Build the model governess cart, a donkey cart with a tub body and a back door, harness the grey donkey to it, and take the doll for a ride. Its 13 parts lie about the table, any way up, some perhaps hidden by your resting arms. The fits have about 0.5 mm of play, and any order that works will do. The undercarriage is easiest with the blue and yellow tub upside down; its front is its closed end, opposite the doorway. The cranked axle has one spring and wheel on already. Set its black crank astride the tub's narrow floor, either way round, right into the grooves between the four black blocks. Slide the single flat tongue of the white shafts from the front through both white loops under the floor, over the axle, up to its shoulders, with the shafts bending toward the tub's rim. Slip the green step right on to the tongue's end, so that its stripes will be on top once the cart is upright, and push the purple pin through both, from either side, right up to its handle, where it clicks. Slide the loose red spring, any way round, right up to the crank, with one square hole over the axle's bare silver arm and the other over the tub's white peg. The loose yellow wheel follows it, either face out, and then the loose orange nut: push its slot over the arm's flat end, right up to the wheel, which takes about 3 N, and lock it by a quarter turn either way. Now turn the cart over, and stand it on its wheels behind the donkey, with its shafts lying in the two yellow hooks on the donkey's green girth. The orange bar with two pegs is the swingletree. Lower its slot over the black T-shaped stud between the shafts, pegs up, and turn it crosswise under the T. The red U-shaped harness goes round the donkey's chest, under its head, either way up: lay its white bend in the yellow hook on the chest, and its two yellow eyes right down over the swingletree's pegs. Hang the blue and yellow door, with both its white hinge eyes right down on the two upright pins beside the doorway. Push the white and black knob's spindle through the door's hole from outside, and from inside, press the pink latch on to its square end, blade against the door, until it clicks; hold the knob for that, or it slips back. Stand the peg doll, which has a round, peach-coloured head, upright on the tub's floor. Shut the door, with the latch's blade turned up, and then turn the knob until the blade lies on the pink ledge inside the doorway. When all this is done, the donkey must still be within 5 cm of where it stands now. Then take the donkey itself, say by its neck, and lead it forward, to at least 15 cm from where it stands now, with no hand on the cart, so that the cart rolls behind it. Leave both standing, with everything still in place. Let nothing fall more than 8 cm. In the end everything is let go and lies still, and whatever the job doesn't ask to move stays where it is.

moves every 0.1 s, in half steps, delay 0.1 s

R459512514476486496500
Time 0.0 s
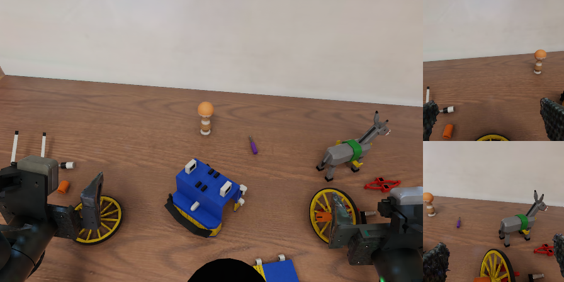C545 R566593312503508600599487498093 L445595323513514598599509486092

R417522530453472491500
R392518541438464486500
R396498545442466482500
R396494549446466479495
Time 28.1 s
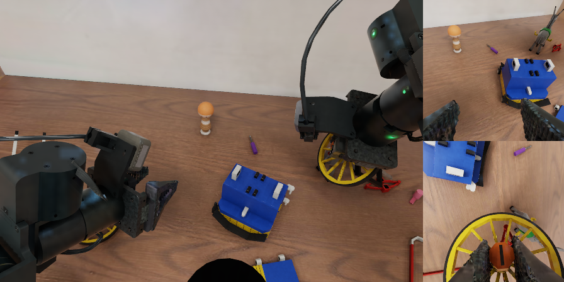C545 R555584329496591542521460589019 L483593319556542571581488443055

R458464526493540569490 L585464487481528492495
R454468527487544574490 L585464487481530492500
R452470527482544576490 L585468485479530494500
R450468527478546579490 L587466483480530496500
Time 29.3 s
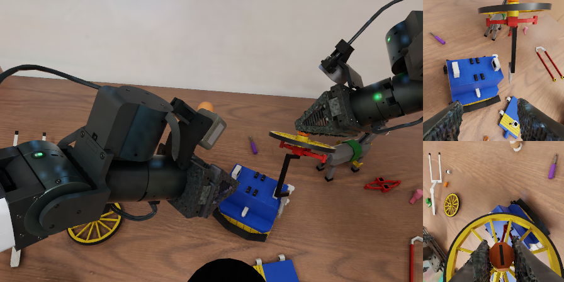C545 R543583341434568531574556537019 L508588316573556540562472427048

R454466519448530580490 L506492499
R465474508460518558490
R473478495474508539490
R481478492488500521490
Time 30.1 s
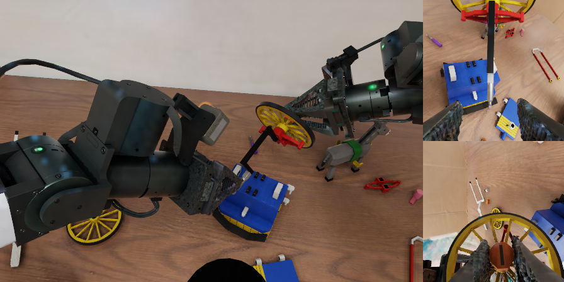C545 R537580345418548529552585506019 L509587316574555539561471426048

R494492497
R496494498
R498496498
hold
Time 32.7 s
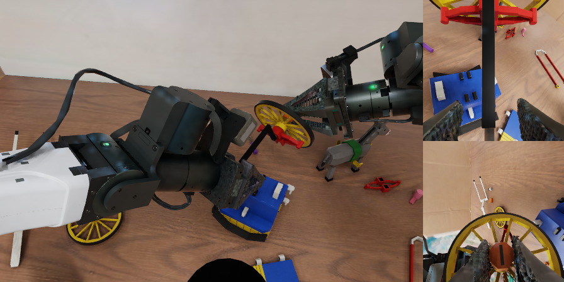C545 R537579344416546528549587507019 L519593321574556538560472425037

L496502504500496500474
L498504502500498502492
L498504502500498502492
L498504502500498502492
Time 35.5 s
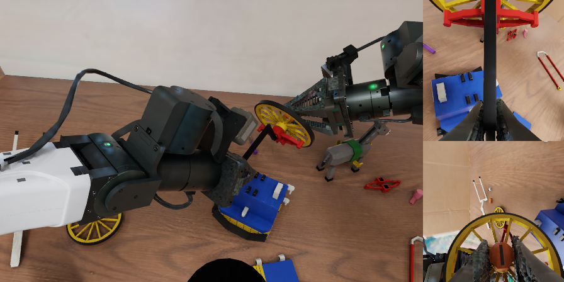C545 R537579345416546528550586507022 L519593322573556539561473425008

R500500500500500500515
R500506500 L507488493501504494492
R500508500 L507488491499506492492
R500508500 L507488493499506494492
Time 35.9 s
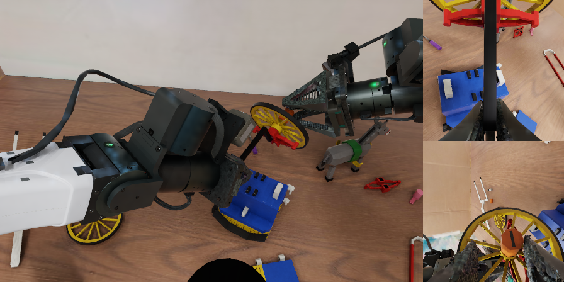C545 R537578344416546529550586508039 L518594323570558541563475427008

R500508500 L505490491499506494492
R500508500 L505492491499506494492
R510500497 L503492492500504496492
R521494494 L501498492
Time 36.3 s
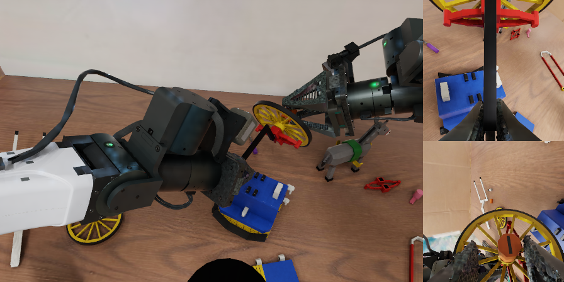C545 R537578344416546528550586507039 L519594323572556540562474426008

R551474487504500500500 L500498496
R577460484510498499500
R574470473533490493500 L498502500495494507492
R557488464557478486500 L500504500487490515492
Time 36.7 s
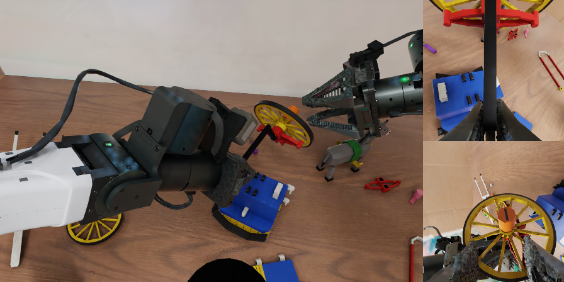C545 R543573339416547527549587500039 L520593322573556539561473425008

R539502446570472479500 L505498510481476534492
R531504431578468476500 L519482524482464546492
R525508431576470476500 L522490534489460551492
R522514438574470476500 L516504541499458552492
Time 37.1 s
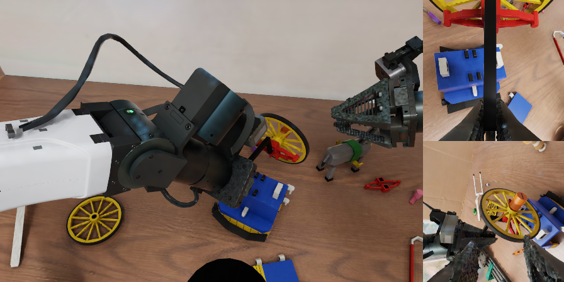C545 R552571330417545533555578531039 L519595319554577533572477435008

R521542446560474478500 L510538541504462544492
R519562450550476479500 L510566539508468537492
R507592467527480485500 L503602532507476525492
R496614484505486489500 L501626526508484515492
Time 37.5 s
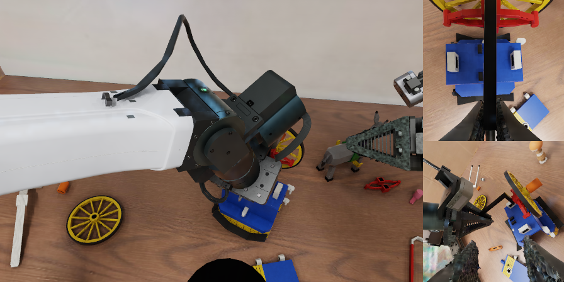C545 R556577322418544536557560557039 L521602322531587537584493446008

R472608501495490494500 L493596515507490511492
R452596505486494497500 L480570502500492518492
R458566498480498502500 L486534503501494514492
R479538488476504504500 L493520507505496510492
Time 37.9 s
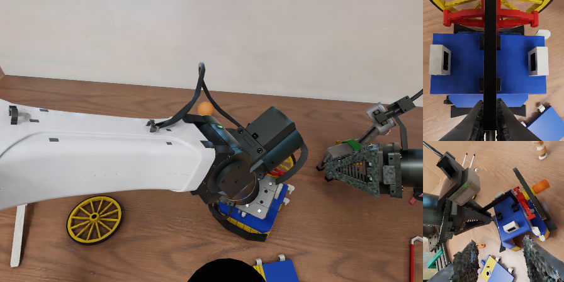C545 R552591324418545534556552565039 L522614324528588539586495449008

R495522488482506502500 L494520505505496510492
R497518490490502499500 L492520505503496510492
R497518490492502499500 L494518505503496508492
R497518490492500499500 L494512505503498506492
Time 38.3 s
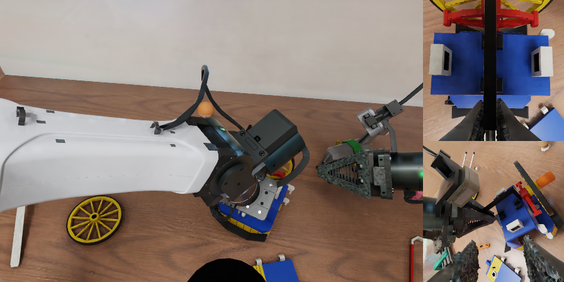C545 R550592323417546533556557561039 L522615325526588540587497450008

R497514492494500499500 L496506502
R498510496
R500506496
L500504498
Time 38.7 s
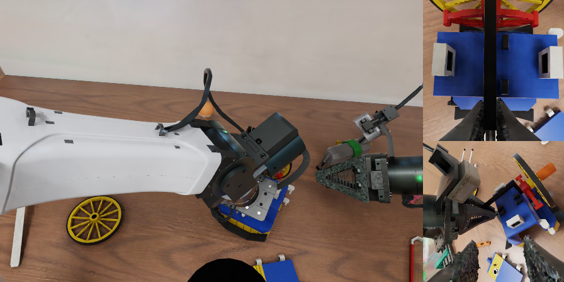C545 R550594322418547532556558559039 L521616325524588542587500451008

hold
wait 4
L504502500498502498492
L508506501498506496492
L508506501
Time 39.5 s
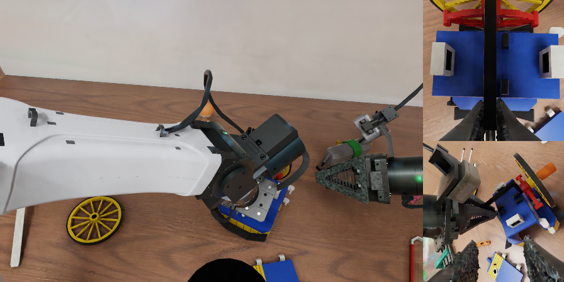C545 R550595322418547532556558559039 L521616325524587542587500451008

L504506498
hold
hold
L500506500
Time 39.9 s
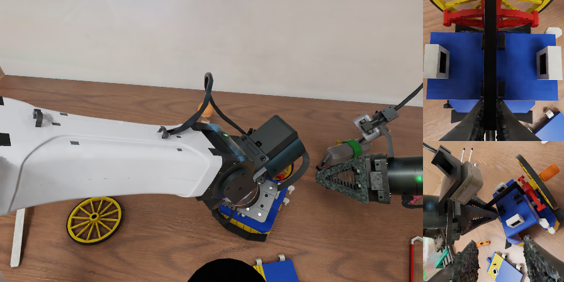C545 R550595322418547532556558559039 L522617325525587542587499450008

L500510500
L498510500
L498506500
hold
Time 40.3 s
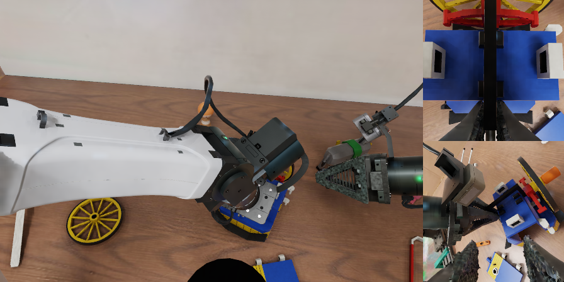C545 R550595322418547532556558559039 L522618325526587541586499449008

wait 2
L500502500
L500506500
L500512500
L498516500
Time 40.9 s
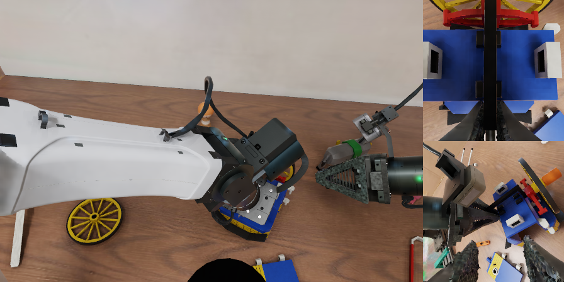C545 R550595322418547532556558559039 L522618325526587541586498448008

L500500500500500500492
L500500500
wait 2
L498502502
L494506503498500504492
L494512503
L496516502
L494522503
L494528503
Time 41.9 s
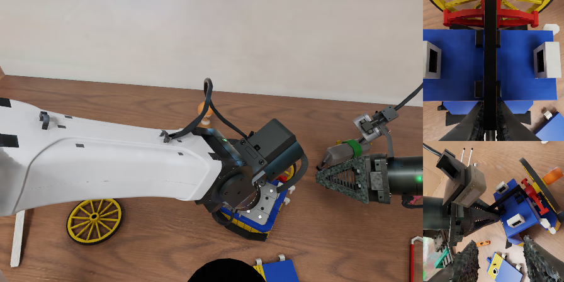C545 R550595322418547532556558559039 L523618325527587541585498448008

L492532501
L490538499497498506492
L488544497495498509492
L485546495495498509492
